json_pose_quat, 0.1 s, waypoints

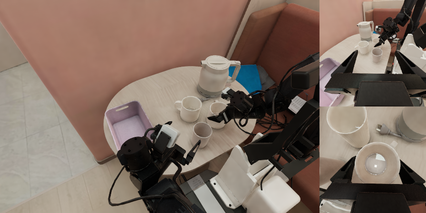R 270 -82 71, 69 17 -70, 21 -98 -2, 100. L 171 188 235, 40 -91 -13, -91 -40 0, 101. Camera -39 373 682, 58 -29 -76, -46 -89 -1
{"right": {"position": [0.270, -0.082, 0.071], "rotation": [0.051, -0.917, -0.094, -0.383], "gripper": 0.100}, "left": {"position": [0.171, 0.188, 0.235], "rotation": [0.360, 0.631, -0.411, 0.551], "gripper": 0.101}}

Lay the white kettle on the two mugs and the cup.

{"right": {"position": [0.266, -0.085, 0.067], "rotation": [0.041, -0.921, -0.104, -0.372], "gripper": 0.101}, "left": {"position": [0.171, 0.188, 0.236]}}
